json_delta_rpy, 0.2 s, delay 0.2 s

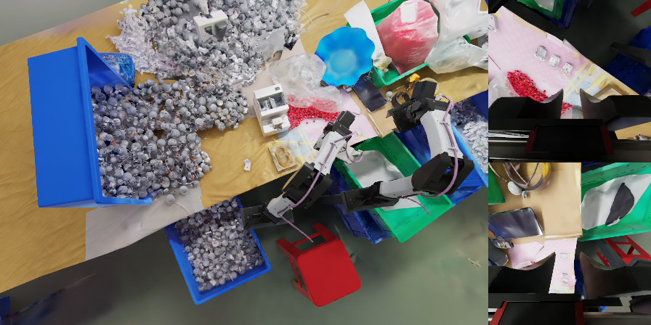R 298 -362 115, 13 -32 -94, -97 -23 -5, 54. L 255 -48 82, -10 -24 -97, -73 68 -9, 36. Camera 67 323 1117, 16 -2 -99, -16 -99 0

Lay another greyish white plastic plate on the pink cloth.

{"right": {"grip": 0.63}, "left": {"position": {"x": -2.8, "y": 23.7, "z": 2.3}, "rotation": {"roll": -0.8, "pitch": -0.9, "yaw": 7.9}}}
